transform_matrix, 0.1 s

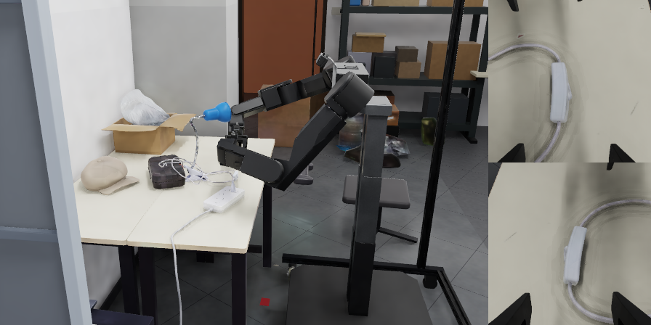R 450 -188 87, -12 76 -64, 99 15 0, 49. L 440 -62 90, -4 -69 -72, -100 6 -1, 49. Camera 137 1838 802, 13 -93 -34, -99 -14 0
right matrix: -0.095 0.989 -0.115 0.450 0.636 0.149 0.757 -0.188 0.766 -0.002 -0.643 0.087; gripper: 0.049
left matrix: -0.048 -0.998 -0.037 0.440 -0.717 0.061 -0.694 -0.062 0.695 -0.007 -0.719 0.090; gripper: 0.049

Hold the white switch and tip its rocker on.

right matrix: -0.094 0.989 -0.116 0.450 0.637 0.149 0.756 -0.188 0.765 -0.003 -0.644 0.086; gripper: 0.050
left matrix: -0.050 -0.998 -0.029 0.442 -0.717 0.056 -0.695 -0.062 0.695 -0.014 -0.718 0.092; gripper: 0.050
